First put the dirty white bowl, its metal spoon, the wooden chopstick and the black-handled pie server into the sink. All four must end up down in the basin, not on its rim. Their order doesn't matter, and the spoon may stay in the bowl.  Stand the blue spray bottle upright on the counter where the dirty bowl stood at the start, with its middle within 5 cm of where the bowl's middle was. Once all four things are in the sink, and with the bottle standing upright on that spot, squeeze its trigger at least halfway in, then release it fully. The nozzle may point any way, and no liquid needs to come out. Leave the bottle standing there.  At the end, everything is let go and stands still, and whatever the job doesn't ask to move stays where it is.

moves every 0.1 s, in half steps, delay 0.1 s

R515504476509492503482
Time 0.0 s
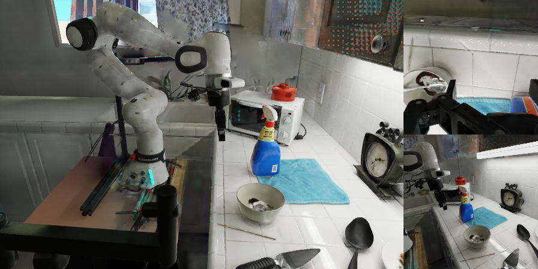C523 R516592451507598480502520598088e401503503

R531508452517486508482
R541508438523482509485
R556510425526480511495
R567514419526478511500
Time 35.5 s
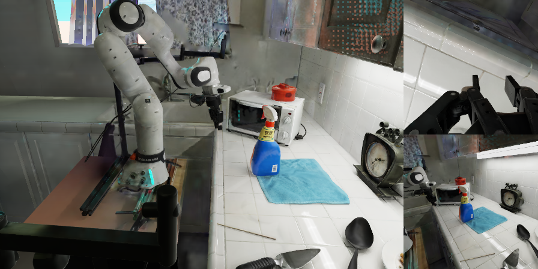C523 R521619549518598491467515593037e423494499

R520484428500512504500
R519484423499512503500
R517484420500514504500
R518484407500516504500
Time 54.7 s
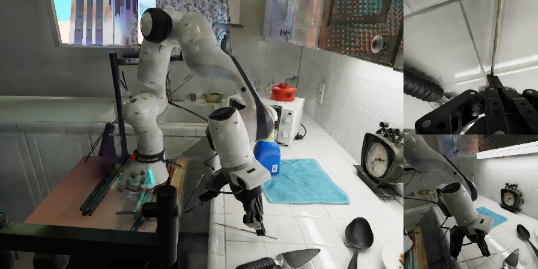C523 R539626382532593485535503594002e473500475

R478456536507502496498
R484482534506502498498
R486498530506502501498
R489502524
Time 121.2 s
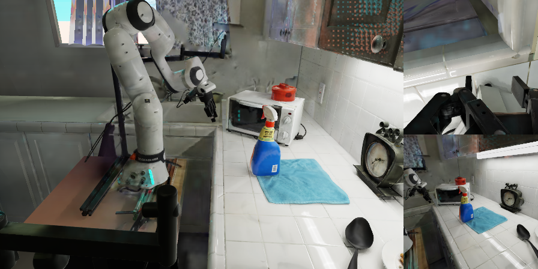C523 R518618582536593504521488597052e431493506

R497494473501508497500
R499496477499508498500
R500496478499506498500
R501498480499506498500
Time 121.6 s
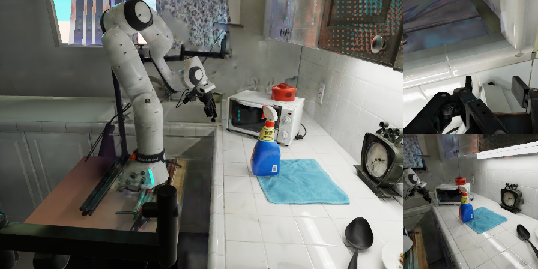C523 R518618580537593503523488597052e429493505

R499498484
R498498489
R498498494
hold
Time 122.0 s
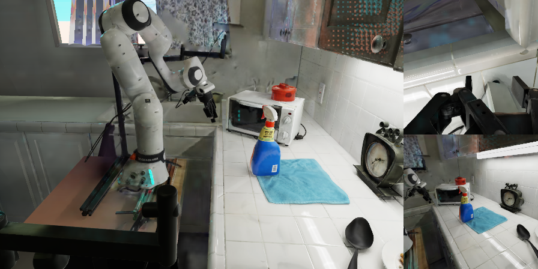C523 R518617578537593502525488596052e427493505

hold
hold
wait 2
R496488476498506497500
R493474449496512493500
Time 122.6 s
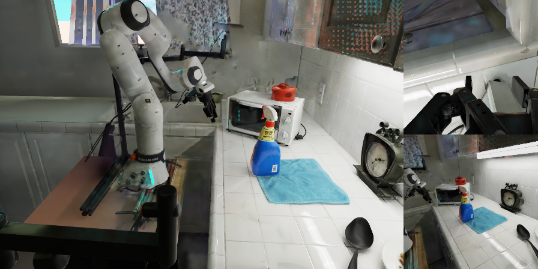C523 R518617577538593502526488596052e425494503

R490458426493516490500
R491462439495512489500
R501442416491518487505
R508428395486526485505
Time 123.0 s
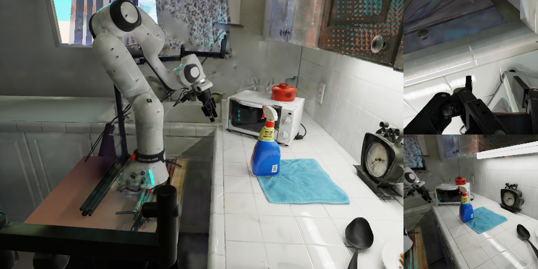C523 R517613570540592496532490594053e418495500

R529412379484536486506
R544400376484540486500
R558396379484542486500
R571394382484544486500
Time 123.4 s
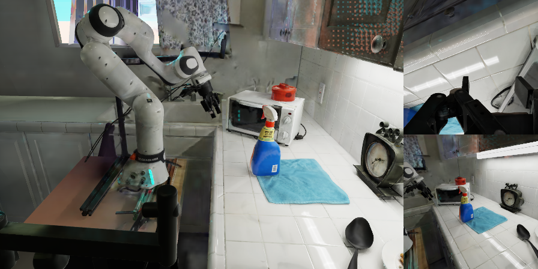C523 R520602553542589482548495587059e405501495

R581394386483544489505
R586396387482544490505
R590402385483544492506
R589406383484542494500
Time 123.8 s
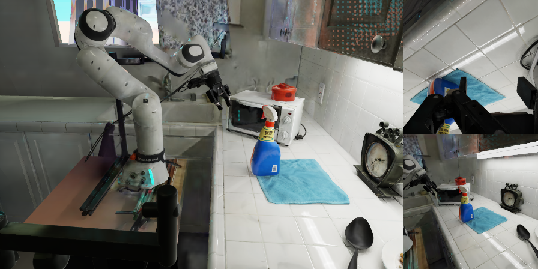C523 R529587535540585467567497574065e400504499

R582422395485536495500
R573438407488530496500
R568450420489526498500
R555466441490520499500
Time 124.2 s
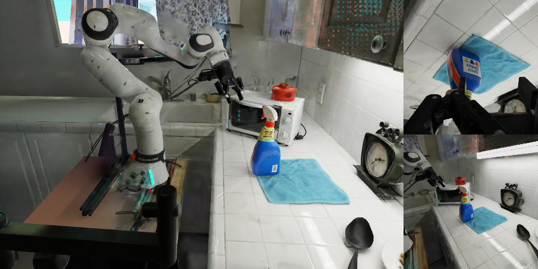C523 R539575519536582455580498560066e403503506

R553470439493518500500
R556470432493518500500
R561468422492520498500
R555474434493516500500e560478526
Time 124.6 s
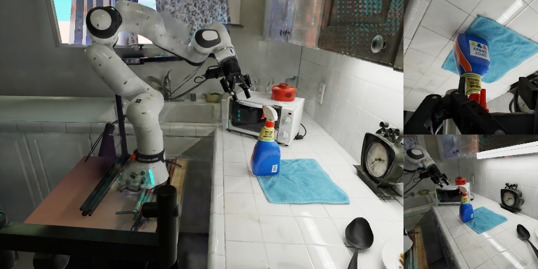C523 R544570508532580449586498551066e407501510

R558478431491516501500
R559480426491516501500
R560480420491516501500
R555484431493514500500
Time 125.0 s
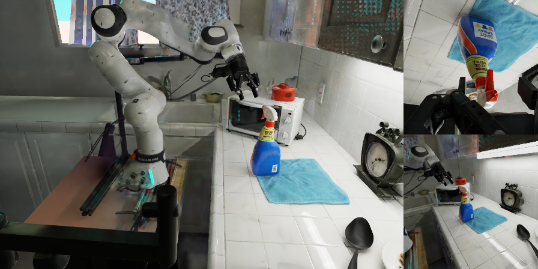C523 R550566497528579445590498543066e412499513

R552488437494512502500
R549490447494510502500
R545492452494508502500
R541494457496508500500
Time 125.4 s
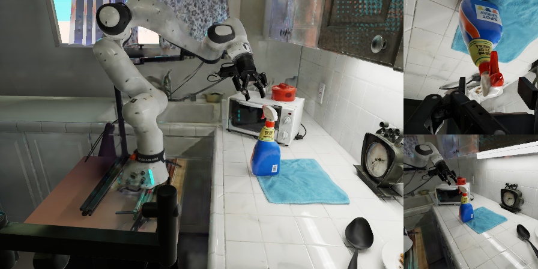C523 R553565490525578443592499538066e417497514

R540496462496506500500
R536498467496504500500
R535498470
R534498471496502500500
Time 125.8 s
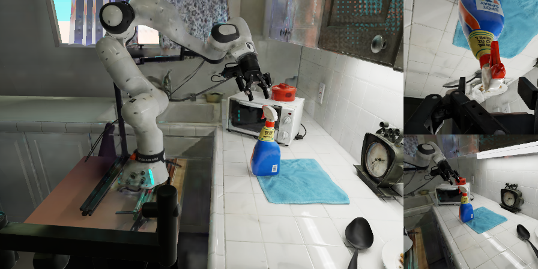C523 R555564485523578441594499535066e421496514

R534498471
R534498471496502500500
R532498477
R531500482
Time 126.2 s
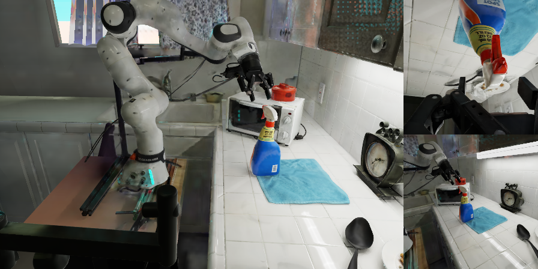C523 R556564483522577441594499533066e422496514

R529500486
R527500487
R526500488
R526500488
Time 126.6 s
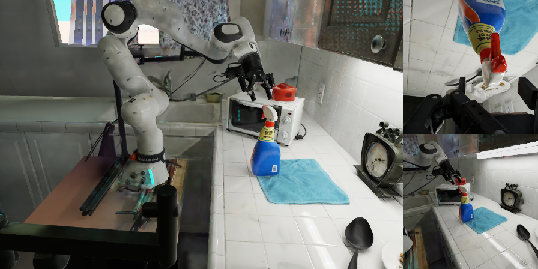C523 R557564482522577440594499533066e423496513

R522502490
R518502495
R512502500
R507500503
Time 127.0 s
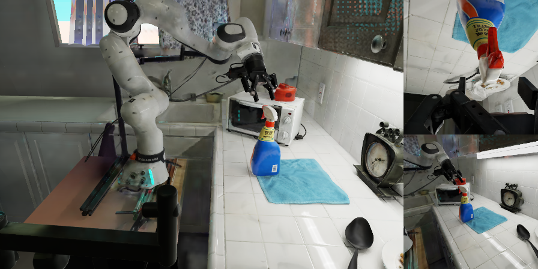C523 R560564481521577440594500533066e426495513

R502498503
hold
hold
hold
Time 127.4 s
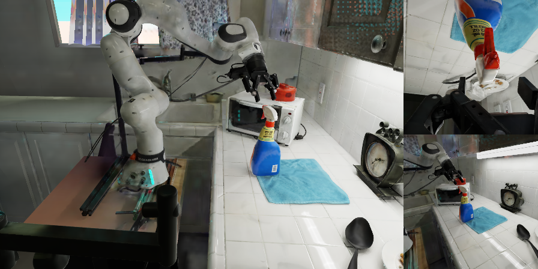C523 R560564481521577440594500533066e427495513

R496498498
R494498499
R494498499
R494500499
R494500499
R494502499
R494504499
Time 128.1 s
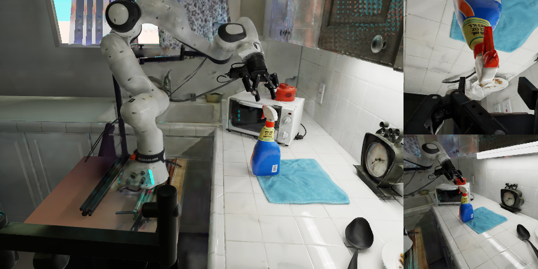C523 R560563481522577440594499533066e426495513

R497504499
hold
hold
hold
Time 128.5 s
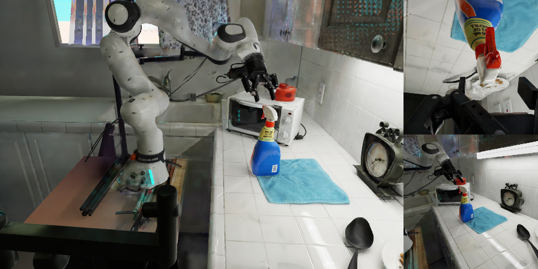C523 R560564481522576439594499533066e426495513

hold
R506524484500504500500
R513546465500508500500
R515550464500508500500
R518560462501506502500
R522560467
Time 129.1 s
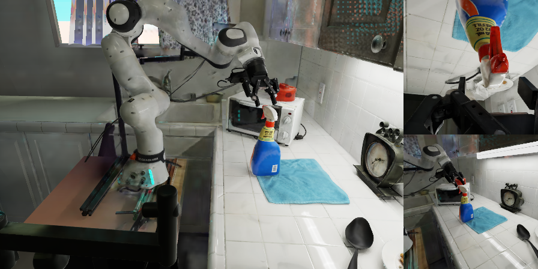C523 R560568476521576438595499531066e428494513

R520550475
R517538482
R514528489
R511516495500502500460
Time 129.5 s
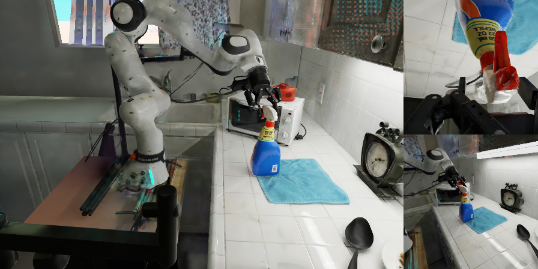C523 R562575472520576438595500530066e432493512

R509512499500502500460
R510508501500500500460
R508506502501500502460
R508506502501500502460
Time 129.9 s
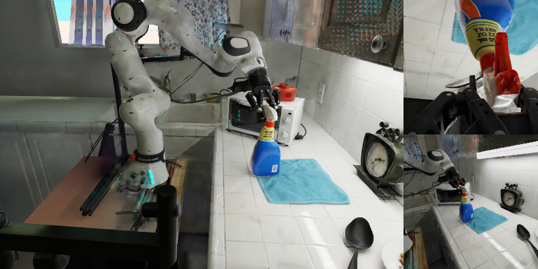C523 R562576472520576438596499530039e433493512

R506508498501502502467
R506508498501502502468
R504506500501502502468
R504506500501502502468
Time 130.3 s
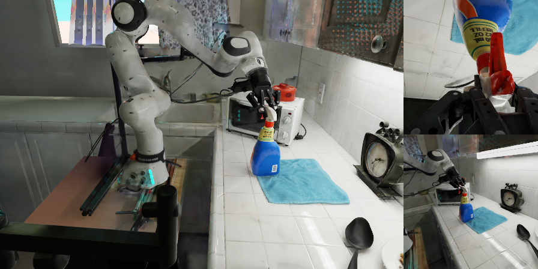C523 R563576472520576438595499530033e433493512

R503506501
R500506500
R498506501
R498506501
